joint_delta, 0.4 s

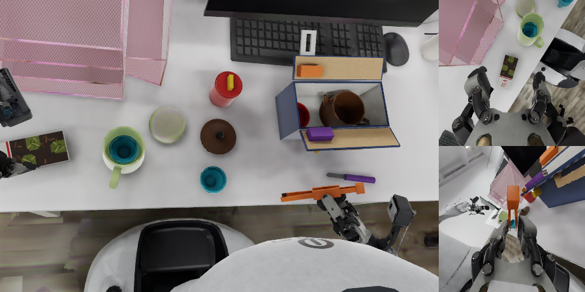R joints -140 -55 92 -105 -38 -53 -24, 203 -216 124, 78 62 10, 47 -47 -74, 19. L joints 25 14 -7 -118 29 -40 -18, 299 351 193, 29 -50 -82, -87 -50 0, 88. Camera 151 189 851, 20 -24 -95, -4 -97 24

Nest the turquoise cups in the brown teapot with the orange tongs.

R541608474467417540487498 L500500500500500500500501
